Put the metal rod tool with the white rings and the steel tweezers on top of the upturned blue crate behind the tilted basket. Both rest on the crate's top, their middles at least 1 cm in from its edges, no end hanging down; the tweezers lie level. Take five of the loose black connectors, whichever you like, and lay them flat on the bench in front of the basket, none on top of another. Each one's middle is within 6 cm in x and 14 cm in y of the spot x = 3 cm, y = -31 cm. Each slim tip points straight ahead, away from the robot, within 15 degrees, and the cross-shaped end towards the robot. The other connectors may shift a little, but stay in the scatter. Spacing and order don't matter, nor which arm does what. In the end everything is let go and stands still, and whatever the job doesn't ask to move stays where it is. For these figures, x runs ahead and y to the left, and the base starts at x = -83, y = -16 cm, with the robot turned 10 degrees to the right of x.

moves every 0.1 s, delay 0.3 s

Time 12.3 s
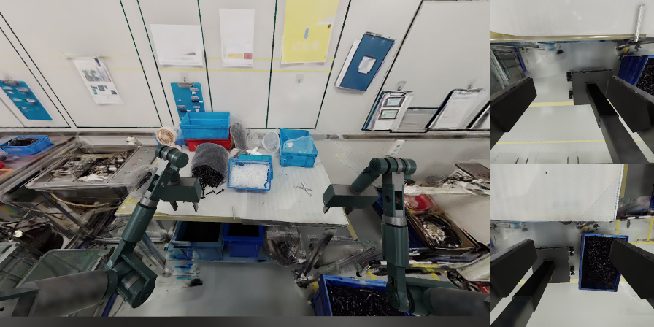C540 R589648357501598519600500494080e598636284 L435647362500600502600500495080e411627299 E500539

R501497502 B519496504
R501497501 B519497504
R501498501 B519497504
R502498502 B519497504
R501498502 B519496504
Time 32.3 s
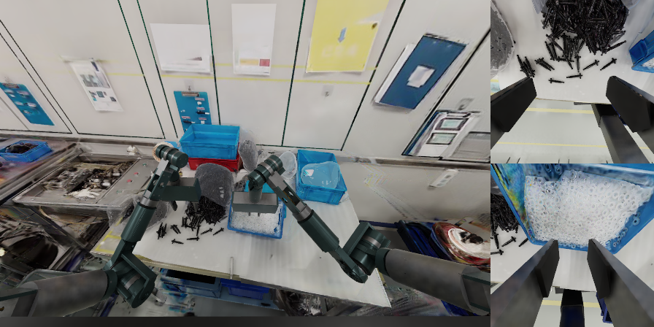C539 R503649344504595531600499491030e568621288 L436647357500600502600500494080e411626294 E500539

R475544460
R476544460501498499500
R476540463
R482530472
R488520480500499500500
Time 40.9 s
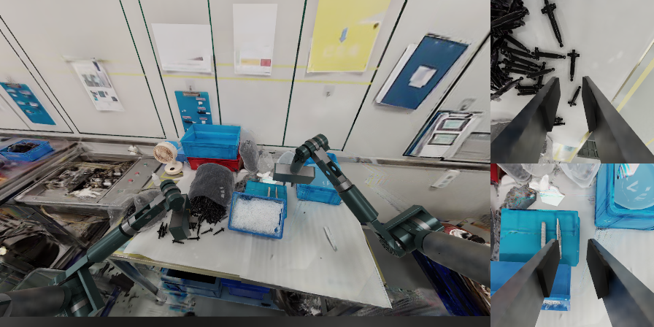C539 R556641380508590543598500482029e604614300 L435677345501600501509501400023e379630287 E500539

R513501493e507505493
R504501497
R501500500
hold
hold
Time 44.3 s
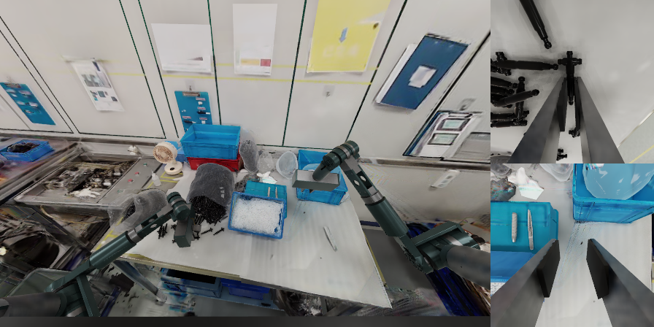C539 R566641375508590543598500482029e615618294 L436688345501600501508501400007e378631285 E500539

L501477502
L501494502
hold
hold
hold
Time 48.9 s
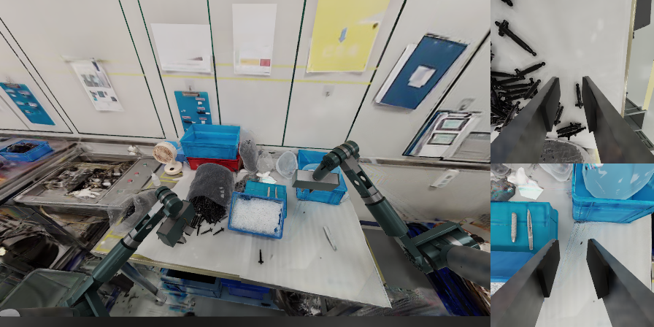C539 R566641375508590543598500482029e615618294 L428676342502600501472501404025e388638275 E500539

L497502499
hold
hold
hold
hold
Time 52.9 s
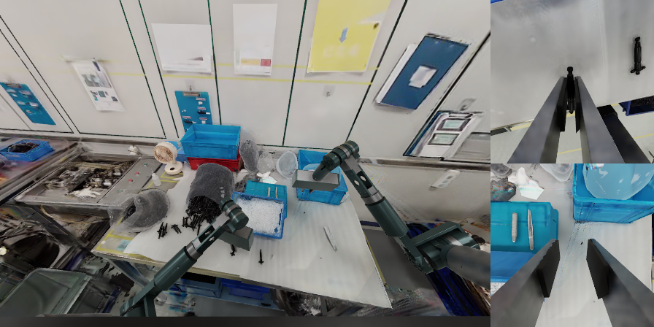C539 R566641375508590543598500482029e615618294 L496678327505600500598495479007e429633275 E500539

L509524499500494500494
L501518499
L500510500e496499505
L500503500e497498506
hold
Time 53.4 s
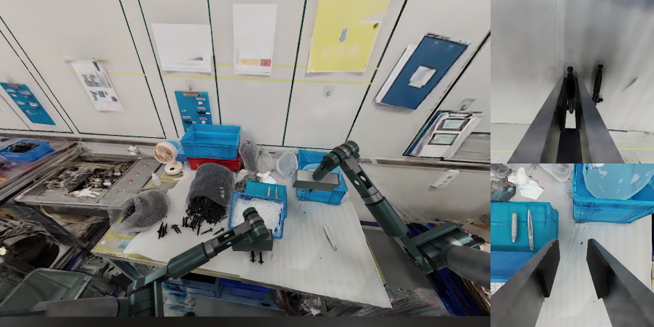C539 R566641375508590543598500482029e615618294 L506686326506600502600494497007e430630282 E500539

hold
hold
L500500500500500500515
L500499500500500500515
L500487500500500500509
L500476500
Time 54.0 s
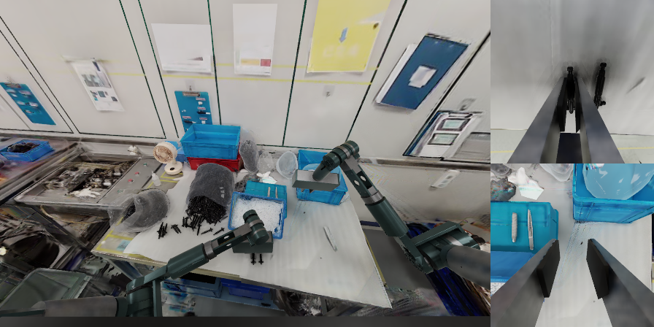C539 R566641375508590543598500482029e615618294 L505688325505600501600495497017e429629283 E500539

L483472505500509501500
L465473508501518501500e471498519
L450485513502524501500e455502519
L442496516502528502500
L439500519501529502500
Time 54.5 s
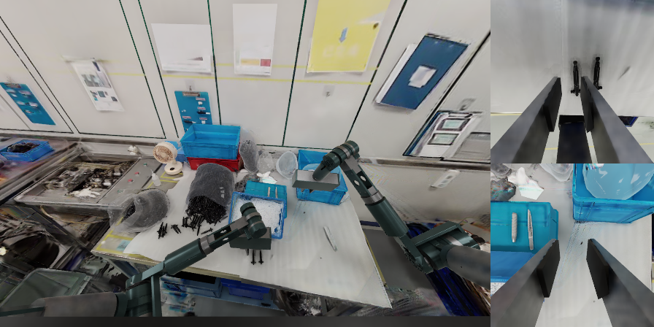C539 R566641375508590543598500482029e615618294 L498677327505600500599495484021e423629286 E500539

L440500522501530502500
L443500530502529502505e458495508
L446500535502529502505e465493507
L455502535500527501500
L460504537500524502500
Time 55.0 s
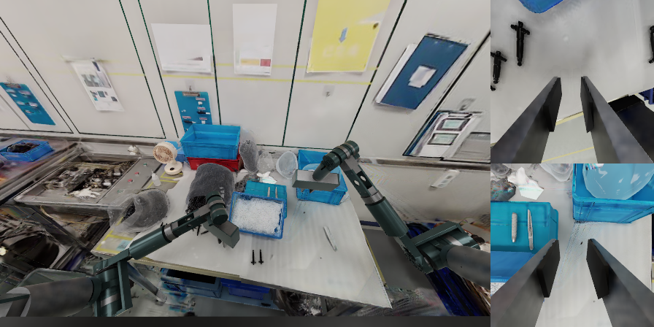C539 R566641375508590543598500482029e615618294 L468676338501600500574499433024e399627295 E500539

L472508527501515502500
L484512515501508501500e496502497
L493509505500504500500e502506494
L499503500
hold
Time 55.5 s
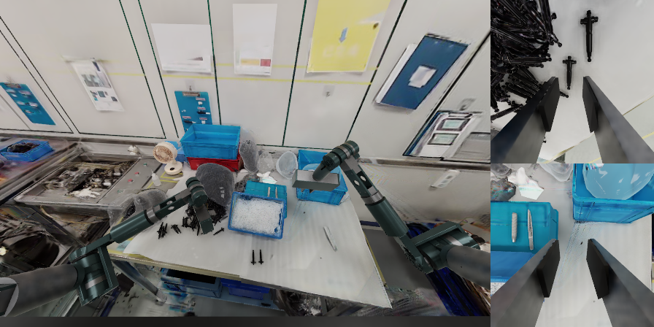C539 R566641375508590543598500482029e615618294 L451679354499600502545502411026e388622300 E500539

hold
L502509500
L504517500
L503519499
L502518499
L500513500e507508492
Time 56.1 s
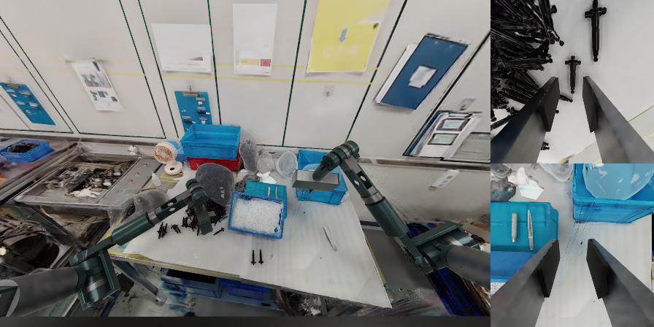C539 R566641375508590543598500482029e615618294 L452682354500600502545501410026e389623298 E500539

L500508500e507508492
L501504499499500499474
L500501499499500499474
L500500500500500500494
L500500500500500500494
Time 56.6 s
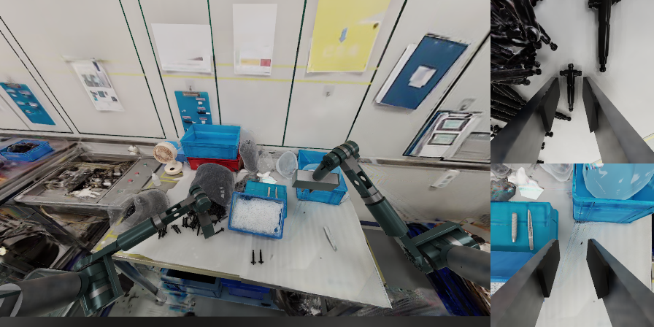C539 R566641375508590543598500482029e615618294 L453688354501600501544501410007e391626295 E500539

L500494500500500500494
L500488500
L500476500e504499502
L500465500e505497505
L502478501
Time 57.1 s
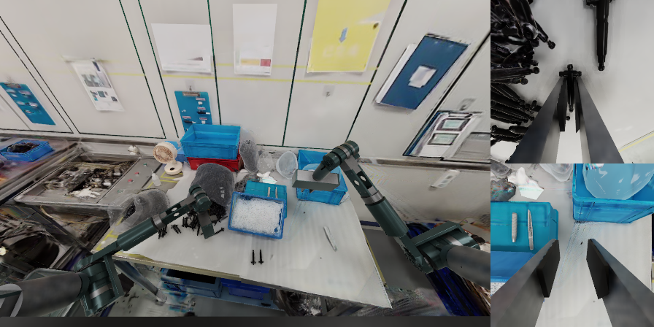C539 R566641375508590543598500482029e615618294 L453687353500600500544500410007e391626296 E500539

L501494502
hold
hold
hold
L505500494500508500494
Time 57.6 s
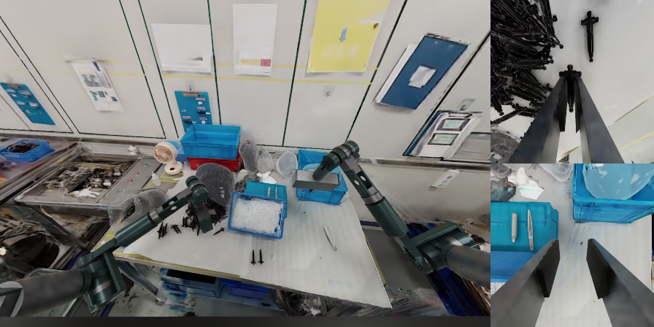C539 R566641375508590543598500482029e615618294 L452677354500600501544501410007e392625297 E500539

L510499489500516500494
L517498482500526500494
L522498476500534500494
L525498475500538500493e509504497
L526498475501539500494e515506495
L531498476500539499494
L531499478500540500494
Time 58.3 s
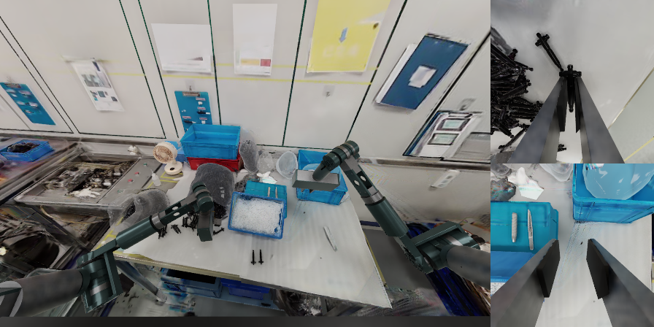C539 R566641375508590543598500482029e615618294 L461676344500600500494500400007e393624298 E500539

L531499482501540500494e523501500
L533500484500540500493e528503496
L537502484499540500494
L537502488500540500494
L536501490501540500494e530495501
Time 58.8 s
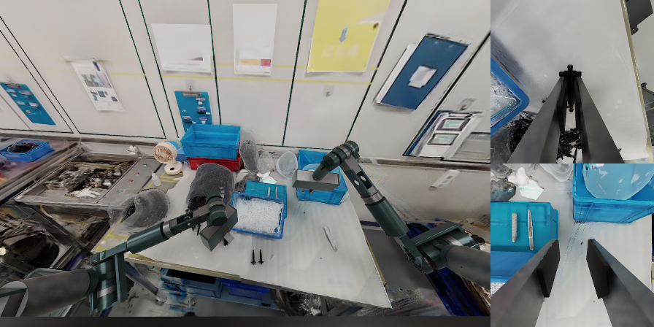C539 R566641375508590543598500482029e615618294 L478676332501600500427501432007e402624298 E500539

L536502490501540500494e533499496
L529516490499529500494
L518528495500517500494
L507526498500508500494e511513482
L502520497e509514480
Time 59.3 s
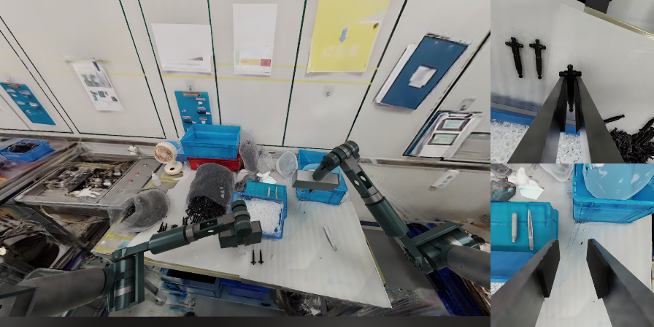C539 R566641375508590543598500482029e615618294 L497681326500600500400500498007e416623297 E500539

L501510498
L500503498
hold
hold
hold
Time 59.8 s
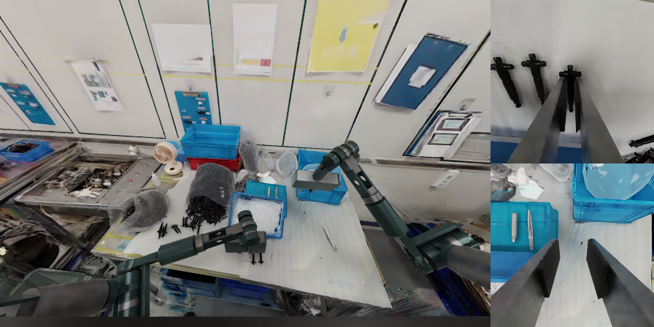C539 R566641375508590543598500482029e615618294 L497688325500600499400500503007e419626292 E500539

L500500500500500500515
L500499500500500500515
L500488501500500500508e509505490
L500477500e511505490
L486473502
L468472510500499500500
L453484516
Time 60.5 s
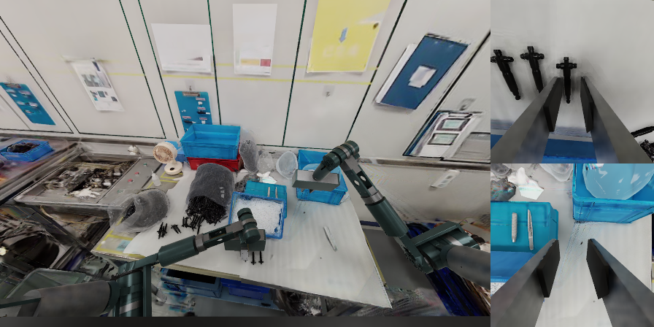C539 R566641375508590543598500482029e615618294 L496681326500600500400500503020e417627291 E500539

L446495518501498500500
L442501522e462508495
L443501525500498500500e465505495
L446501527
L446501531500498500500
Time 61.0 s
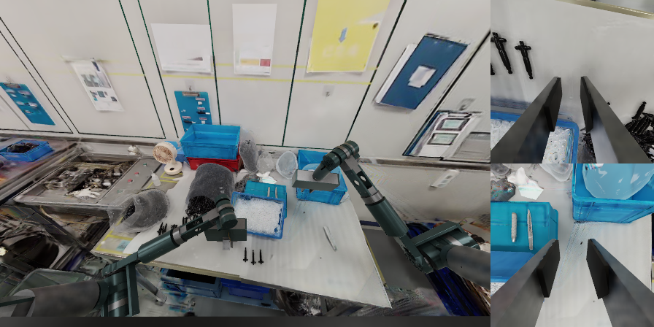C539 R566641375508590543598500482029e615618294 L473676334499600500400499501020e405629292 E500539

L451502530500497501500
L455504528
L470509520
L483513511
L493508504
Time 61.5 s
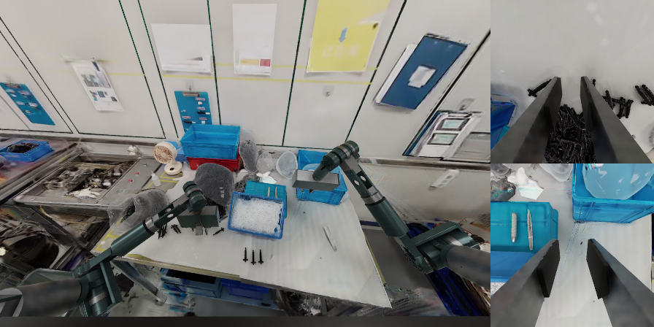C539 R566641375508590543598500482029e615618294 L448676349500600499400500498020e390628292 E500539

L498502501
hold
hold
hold
L498509497
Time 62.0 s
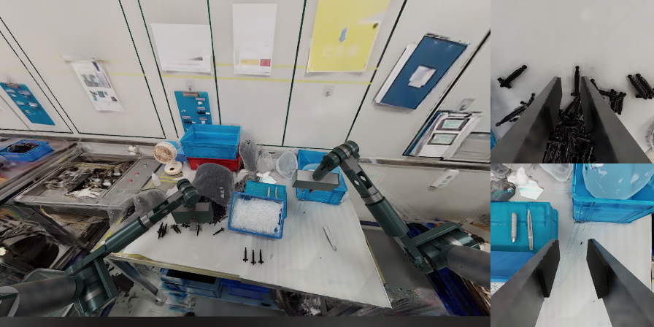C539 R566641375508590543598500482029e615618294 L444679352499600500400499497020e386628292 E500539

L496517495
L496519495
L497519497500500499500
L499513499
L499508499
L500503500500500500479
L500501499500500500479
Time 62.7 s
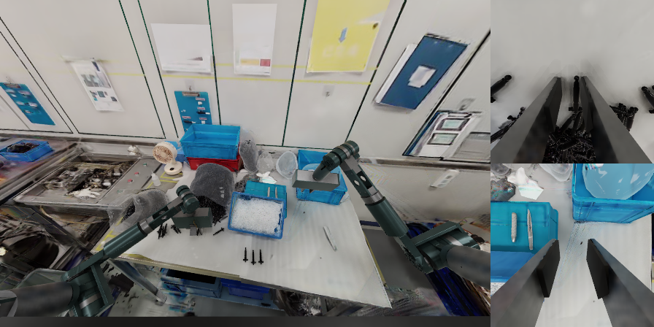C539 R566641375508590543598500482029e615618294 L442688351500600500400500497020e385629290 E500539

L500500500500500500494
L500500500500500500494
L500494500500500500494
L500488500
L499476500
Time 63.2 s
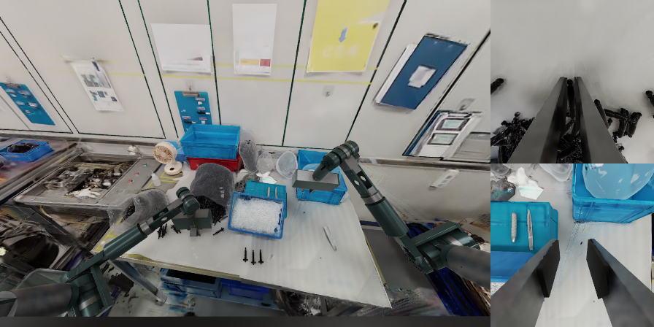C539 R566641375508590543598500482029e615618294 L442688351500600500400500497007e384629290 E500539

L500465501
L501477502
L501493502
hold
hold
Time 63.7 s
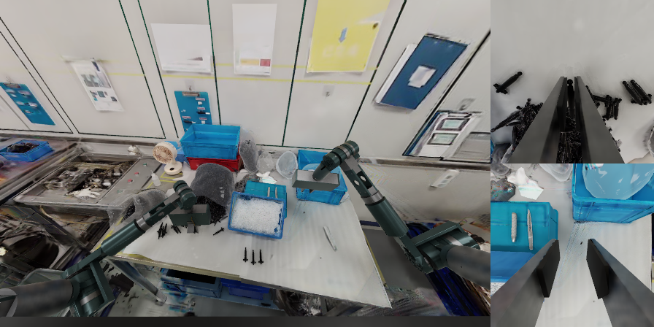C539 R566641375508590543598500482029e615618294 L442677351500600500400500498007e385628291 E500539

hold
L504500497500492500494
L509500495500483500494
L516500491499473500494
L520499488499465500494
L523499486500462499494
L524499486500460499494
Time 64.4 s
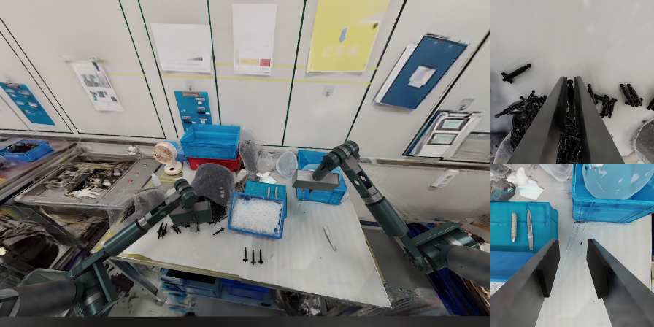C539 R566641375508590543598500482029e615618294 L445677349500600500404500472007e390630289 E500539

L524499486499459499494
L524499486499460499494e526506488
L524499485499459500494e522504490
L523499487500460500494
L524499487500460499494
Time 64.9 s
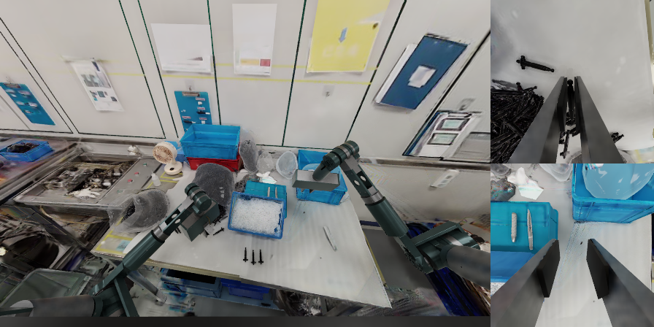C539 R566641375508590543598500482029e615618294 L458676343502600500450501413007e407635281 E500539

L525500486499459499494e522502489
L525500487499459500494e517499494
L523500490500460501494
L526500491500460499494
L527502490500460499494e519497492
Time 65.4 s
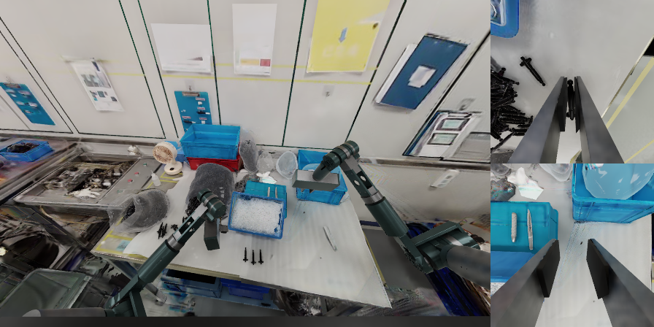C539 R566641375508590543598500482029e615618294 L469675336501600501527501404007e420637275 E500539

L526502491499459500494e505497505
L524502494500460500494
L524502495500460500494
L525503494500460500494e499494515
L518515497500470501494e496497510
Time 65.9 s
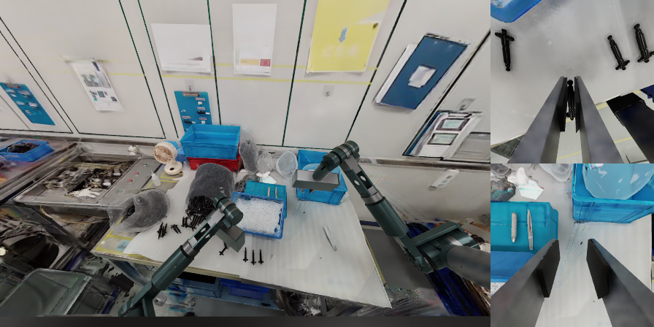C539 R566641375508590543598500482029e615618294 L481676331501600501587500451007e428635272 E500539

L511528498500480501494
L505526498500490500494
L501520498e486501508
L500510500e486500512
L497503503
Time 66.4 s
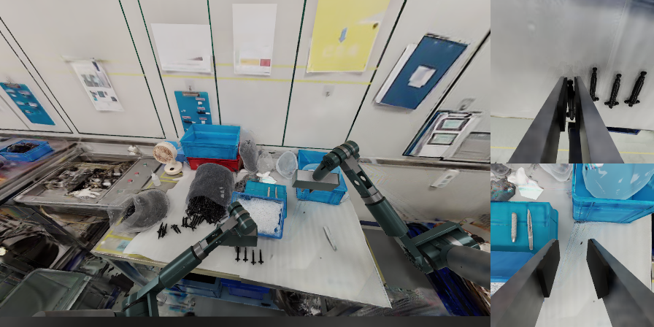C539 R566641375508590543598500482029e615618294 L490685329500600502600500497007e428634275 E500539

hold
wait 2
L500499500500500500515
L500499500500500500515
L499487500500500500510e493496513
L499474500e492493518
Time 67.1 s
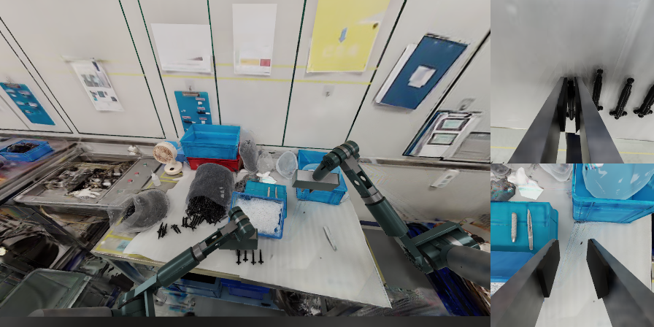C539 R566641375508590543598500482029e615618294 L490688329501600501600499498011e424634277 E500539

L479471508504515498500
L462473511506529495500
L451486520509536494505
L450496528511540494505
L460502539511538496500
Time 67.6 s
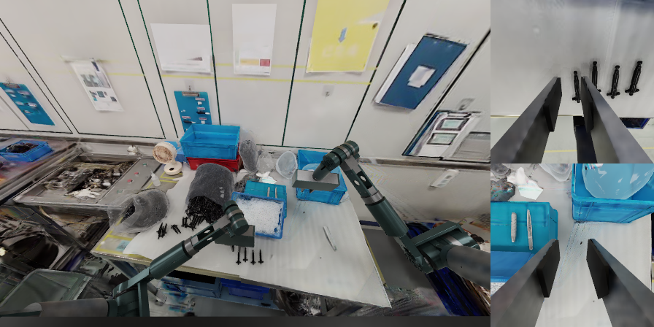C539 R566641375508590543598500482029e615618294 L483677331505600504597496476021e414633283 E500539

L473504549511536497500e461487514
L484508538509524499500e482493506
L491513521505511500500
L496509508502505500500
L499503502
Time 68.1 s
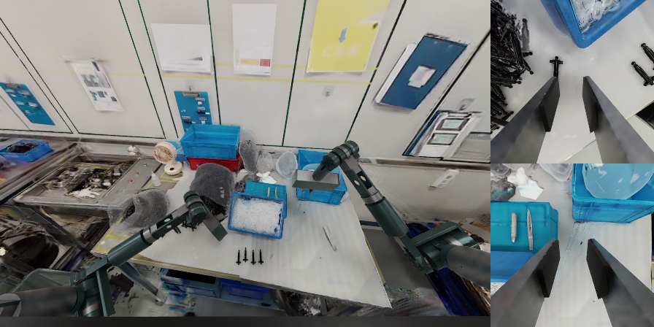C539 R566641375508590543598500482029e615618294 L467677351520597515561500421026e389631289 E500539

hold
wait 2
L500507502
L501515504499499499500
L501518502
L500517501
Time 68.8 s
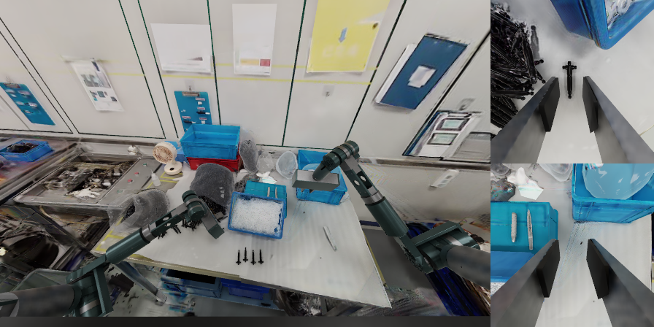C539 R566641375508590543598500482029e615618294 L467680353521596516557501418026e387631289 E500539

L500512500e507506493
L500507500e507505493
L501503499499500500474
L500501499500500500474
L500500500500500500494
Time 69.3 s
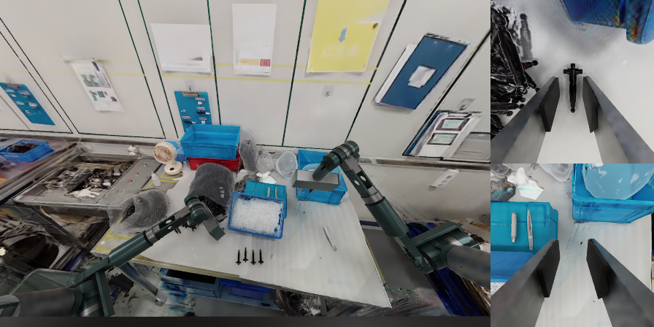C539 R566641375508590543598500482029e615618294 L467687354522596515558500419026e388632287 E500539

L500500500500500500494
L500494500500500500494
L500488499
L500476500
L500467501
L501479502e505499503
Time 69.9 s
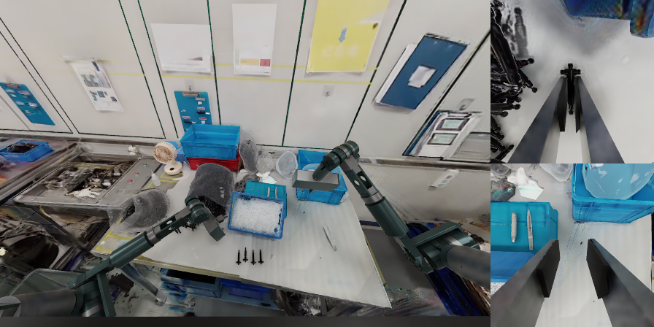C539 R566641375508590543598500482029e615618294 L466685353521597514558500419007e390632287 E500539

L501494501e505502499
hold
hold
hold
L501500496500508502494
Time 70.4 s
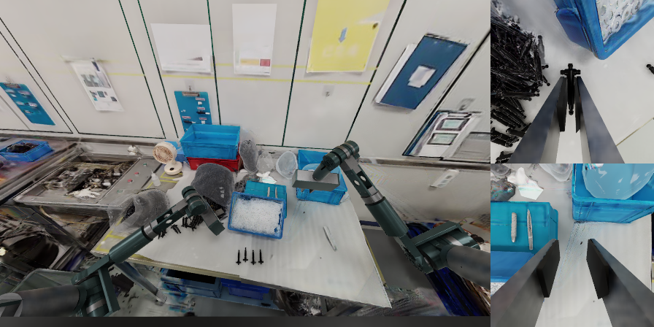C539 R566641375508590543598500482029e615618294 L467676354522596515558500419007e390630290 E500539

L502499491500517504493
L503498485501528506494
L503498482501536507494
L504498480500540506494e502492511
L504497480499541506494e507495508
L507498479498541504494
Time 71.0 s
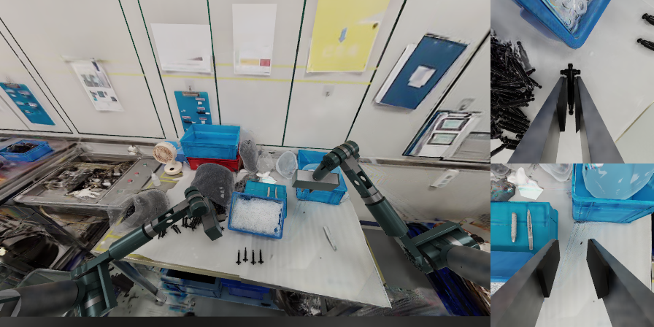C539 R566641375508590543598500482029e615618294 L468676346517598506514504401007e390627294 E500539

L508498480498542503494
L509499482498542502494e514496507
L511499483497542501494e521500503
L517501483495541499494
L517502485495541499494
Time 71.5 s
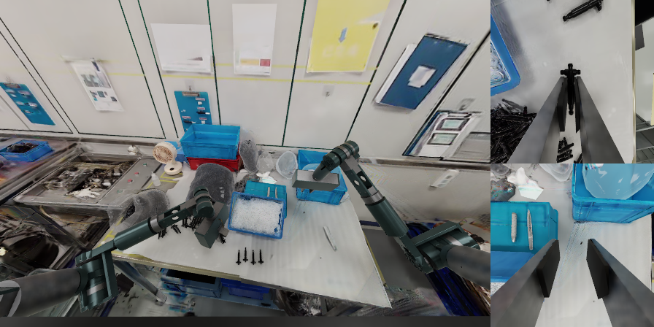C539 R566641375508590543598500482029e615618294 L470675336510599494445500417007e393623299 E500539

L518501488495542497494e527495505
L520501489495541496494e532499500
L518514489495532496494
L513525492496523497494
L505525496498512499494e514508490
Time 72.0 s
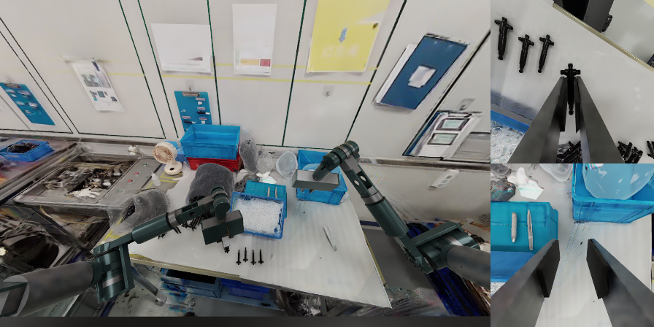C539 R566641375508590543598500482029e615618294 L479677328502598479402498482007e403621301 E500539

L500520499e512513485
L502511497
L501503499
hold
hold
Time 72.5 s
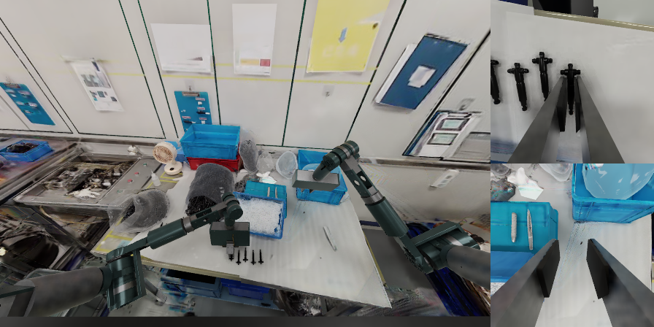C539 R566641375508590543598500482029e615618294 L482687325499597475400499503007e411623299 E500539

L500500500500500500515
L500500500500500500515
L500488500500500500509
L500476500e506502497
L497460501503500499513e502502497
L495449501506499499513
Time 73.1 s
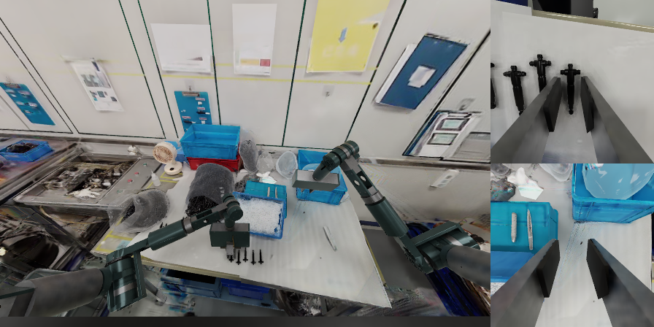C539 R566641375508590543598500482029e615618294 L482686325498597475400499503021e411623298 E500539

L488450504512500499536
L483453505516500499532
L485466503513500500526
L490477502509500500514
L495489501505500500500e501504495
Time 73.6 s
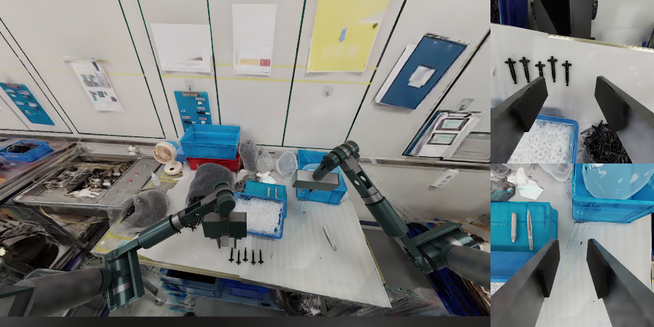C539 R566641375508590543598500482029e615618294 L477660327500600493400500502071e409623298 E500539

L499497500e504505494
L501501498
hold
hold
hold
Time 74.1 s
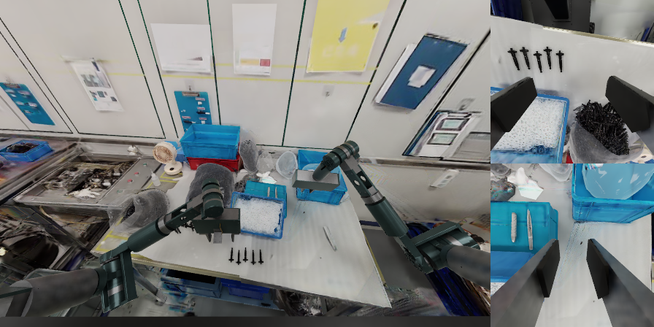C539 R566641375508590543598500482029e615618294 L475655328500600500400500502079e406624298 E500539

hold
hold
hold
hold
hold
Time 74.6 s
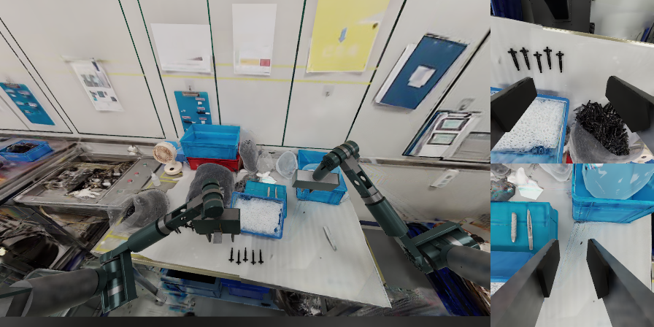C539 R566641375508590543598500482029e615618294 L475655328500600500400500502079e406624298 E500539

hold
hold
hold
hold
hold
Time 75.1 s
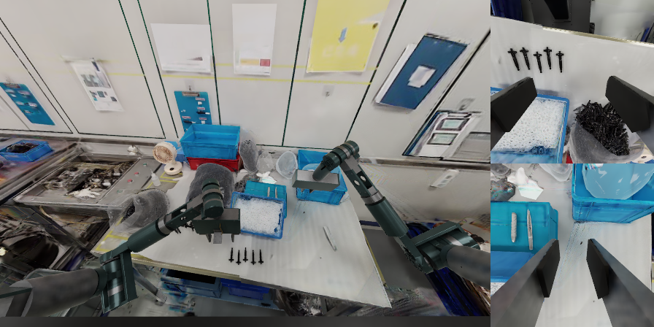C539 R566641375508590543598500482029e615618294 L475655328500600500400500502079e406624298 E500539

done
